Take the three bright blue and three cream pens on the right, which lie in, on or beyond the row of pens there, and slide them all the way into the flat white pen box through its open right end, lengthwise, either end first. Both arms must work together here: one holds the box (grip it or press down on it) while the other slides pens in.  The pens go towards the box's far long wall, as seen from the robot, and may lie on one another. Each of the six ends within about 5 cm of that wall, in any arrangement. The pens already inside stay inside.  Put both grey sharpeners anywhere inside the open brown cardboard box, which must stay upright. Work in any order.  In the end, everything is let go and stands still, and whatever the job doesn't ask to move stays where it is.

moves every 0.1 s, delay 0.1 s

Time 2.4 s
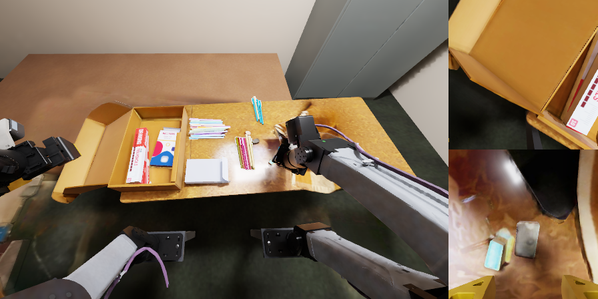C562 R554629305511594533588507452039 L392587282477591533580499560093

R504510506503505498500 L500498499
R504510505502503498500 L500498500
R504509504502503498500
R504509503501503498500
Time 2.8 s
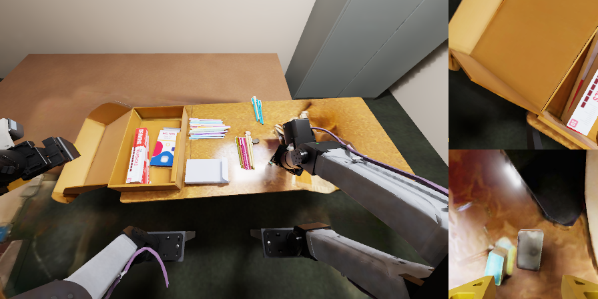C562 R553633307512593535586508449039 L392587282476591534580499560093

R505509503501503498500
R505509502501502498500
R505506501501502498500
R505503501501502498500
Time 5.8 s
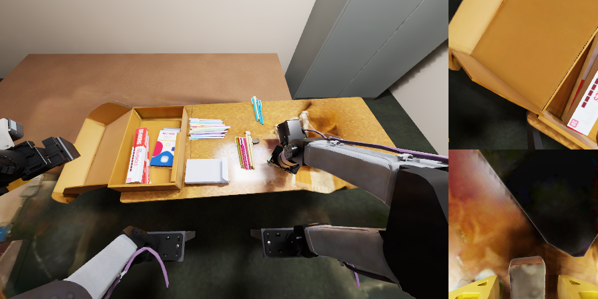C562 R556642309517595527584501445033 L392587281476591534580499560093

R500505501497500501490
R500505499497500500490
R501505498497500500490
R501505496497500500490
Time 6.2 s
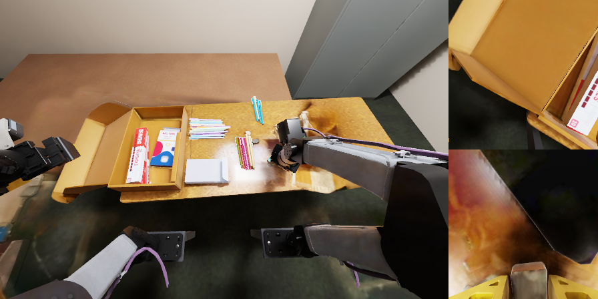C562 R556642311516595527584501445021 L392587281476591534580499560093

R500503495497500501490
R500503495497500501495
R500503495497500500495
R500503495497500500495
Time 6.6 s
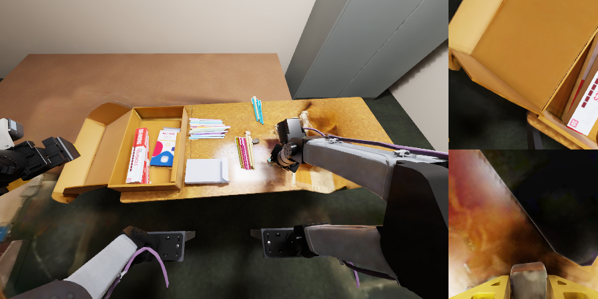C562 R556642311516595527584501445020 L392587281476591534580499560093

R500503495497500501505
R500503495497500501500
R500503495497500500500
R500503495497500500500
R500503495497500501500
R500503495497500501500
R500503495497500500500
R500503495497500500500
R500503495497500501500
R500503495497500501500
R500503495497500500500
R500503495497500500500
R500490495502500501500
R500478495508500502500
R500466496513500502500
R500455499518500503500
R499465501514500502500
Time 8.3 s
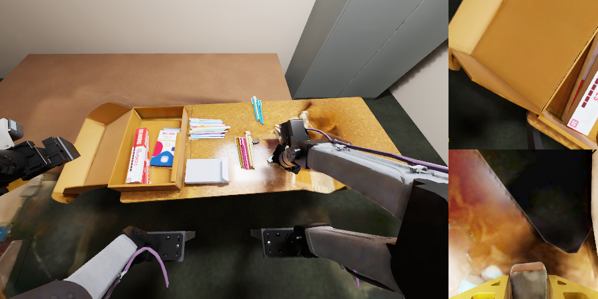C562 R556637310516593534583506445020 L392587281476591534580499560093

R499481498507499501500
R499495494
R499498494
R499496495
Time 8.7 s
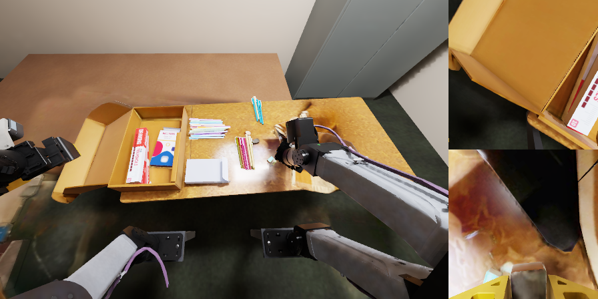C562 R556631311515589542583512446020 L392587281476591534580499560093

R499495496
R499495497
R498496498
R498497499
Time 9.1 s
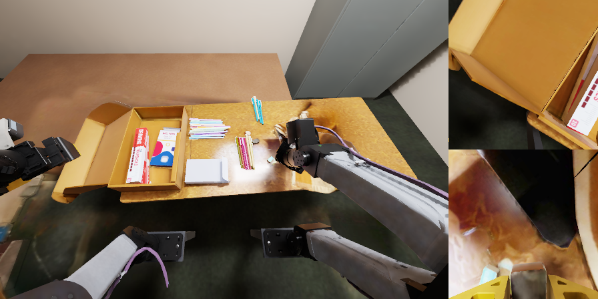C562 R556631310515589542583512446020 L392587281476591534580499560093

hold
hold
hold
hold
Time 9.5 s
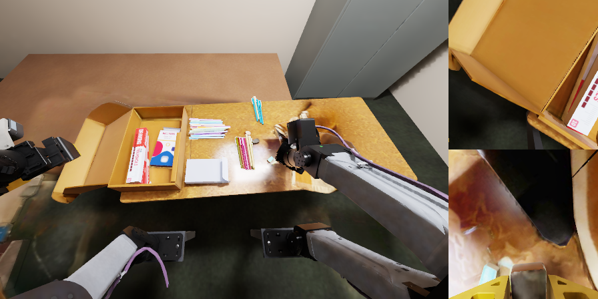C562 R556630310515589542583512446020 L392587281476591534580499560093

R487492502500492500500
R475484504500484500500
R464476506501476499500
R459468511502473499500
R458465514503472500500
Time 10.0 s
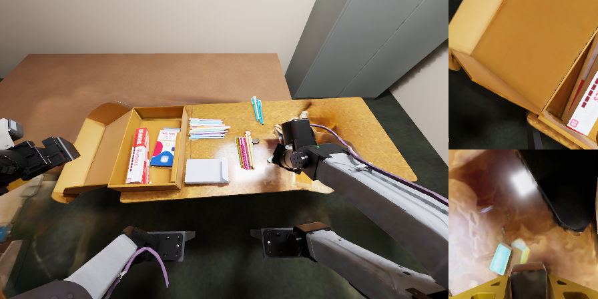C562 R550628309510590542590510458020 L392587281476591534580499560093

R457466513503471500500
R455471511502471499500
R453474510502471499500
R464480509502479500500
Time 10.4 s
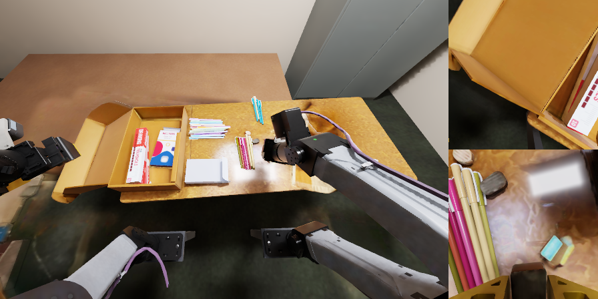C562 R538620311499589545598509485020 L392587281476591534580499560093

R463486509501482500500
R460491509501483500500
R452489511502481500500
R449488513503481501500
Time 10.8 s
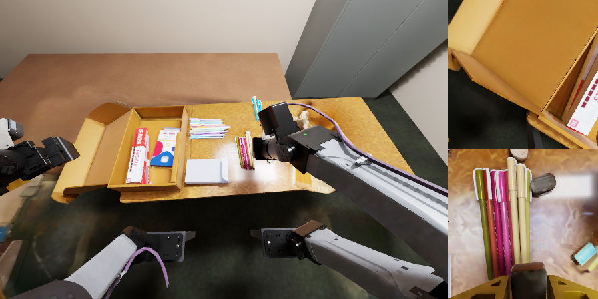C562 R527617311491589545600508504020 L392587281476591534580499560093

R448489515504481502500
R446490515504481502500
R459491514504486503500
R456489516505486504500
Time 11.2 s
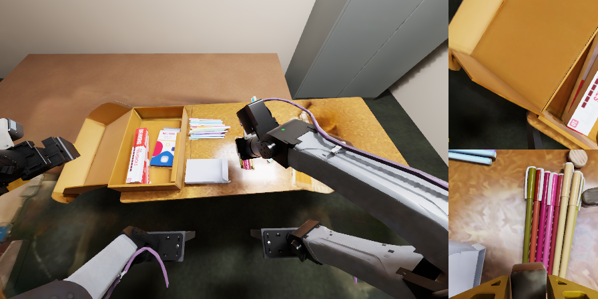C562 R514617312485590541597506522020 L392587281476591534580499560093

R452488517506485504500
R443488519506483504500
R453489517506486504500
R453489517506486505500
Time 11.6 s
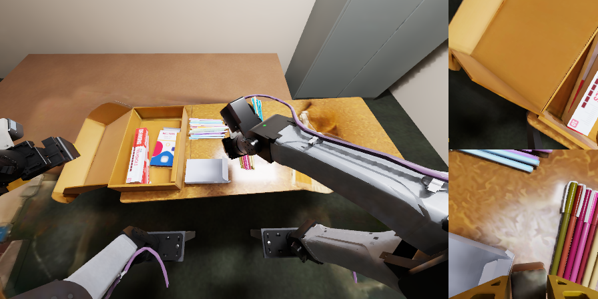C562 R503616313480590539593506536020 L392587281476591534580499560093

R450488516506485505500
R441488517505482505500
R451490515505485505500
R452491514505485505500
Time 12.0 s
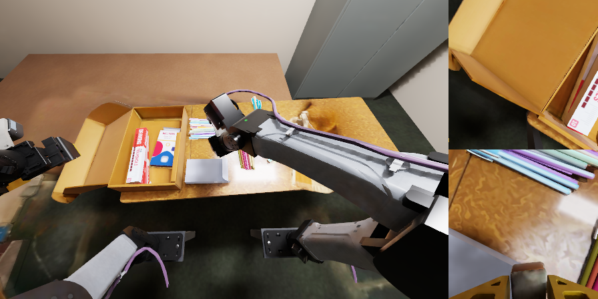C562 R492616315474589538587505548020 L392587281476591534580499560093

R450491513505484505500
R440490514505481505500
R450492511504485505500
R451493510504485504500
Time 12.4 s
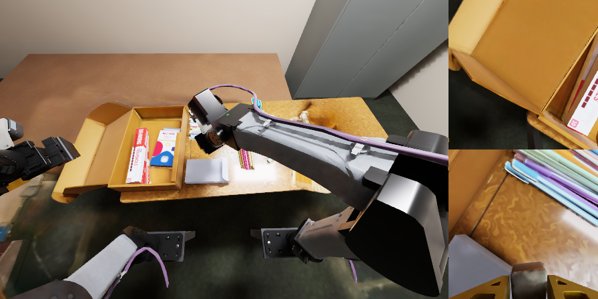C562 R481615317468588535580505560020 L392587281476591534580499560093

R450494510503484504500
R442493511503481504500
R454497506502485503500
R456499503501484502500
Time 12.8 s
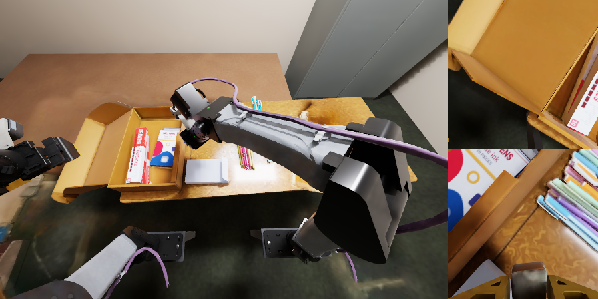C562 R468613320462586533571504570020 L392587281476591534580499560093

R454500503501483501500
R445499506501481502500
R457501502501484502500
R459503499500484501500
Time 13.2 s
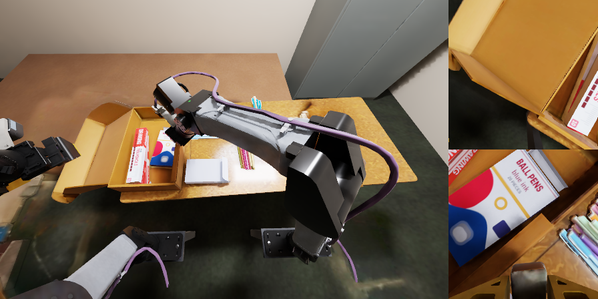C562 R456612322457585529560503580020 L392587281476591534580499560093

R457502499500483500500
R446500503501480501500
R458504499500484501500
R462515496498484499500
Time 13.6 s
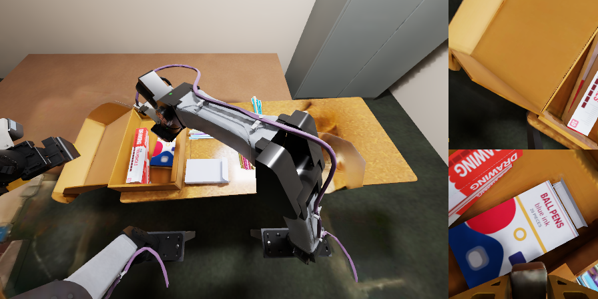C562 R444611324453584525548501587020 L392587281476591534580499560093

R462522495497483497500
R463520498498485498500
R473533494496489495500
R485540490495492492500
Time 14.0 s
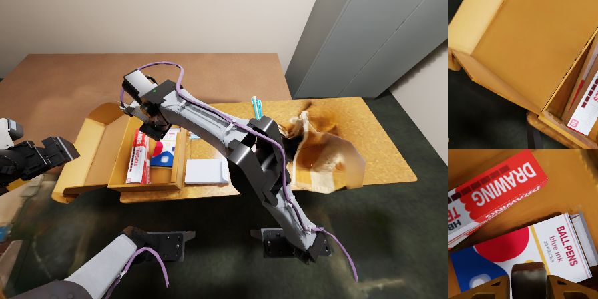C562 R435613325451585520538500592020 L392587281476591534580499560093

R488537492495495493500
R491536494496496494500
R492532495497497496500
R492527497498498497500
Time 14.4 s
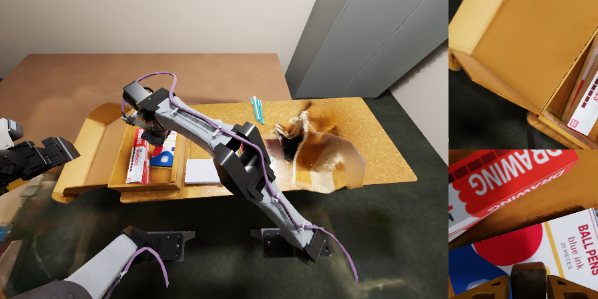C562 R433623323458589514534502594020 L392587281476591534580499560093

R491523498
R490521498
R491520498
R491521499
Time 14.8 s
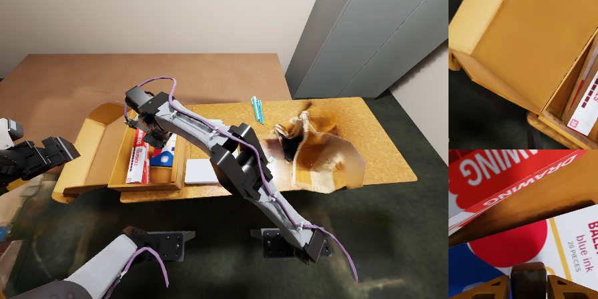C562 R433626323459591512534502594020 L392587281476591534580499560093

R491524499
R491526499
R491525500
R490522500
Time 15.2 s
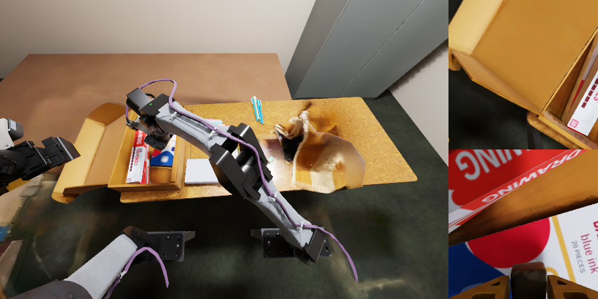C562 R434628322460591512534503594020 L392587282476591534580499560093

R490518501
R490517500
R490517500
R491517500
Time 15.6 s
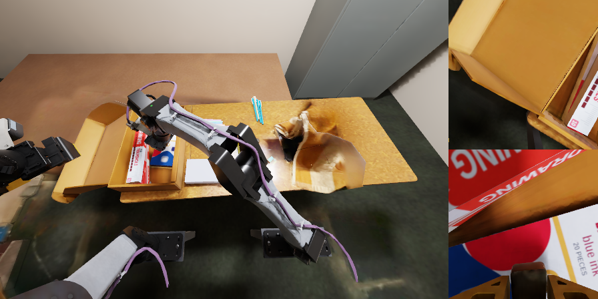C562 R434629322460591512534503594020 L392587282476591534580499560093

R491517500
R492516499
R495512499
R497505500
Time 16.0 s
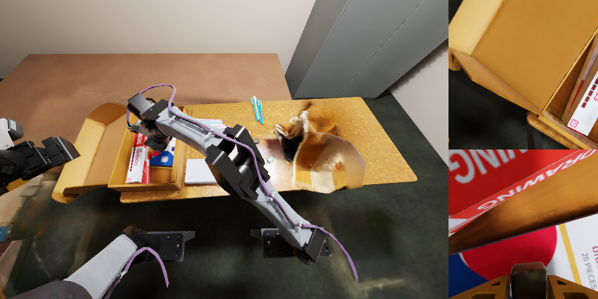C562 R432632322459591512533502594020 L392587282476591534580499560093

hold
R500498502
hold
hold
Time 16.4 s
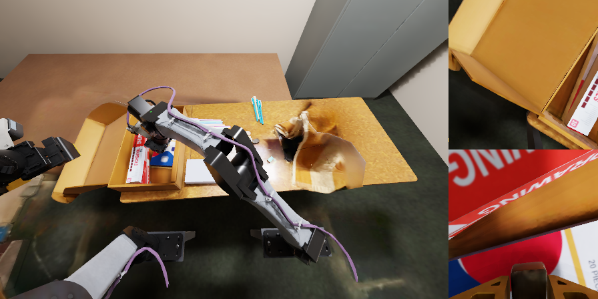C562 R431634322459591512532502595020 L392587282476591534580499560093

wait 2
R501499501500500499516
R501499501500500499516
R501499501500500499510
R501498501
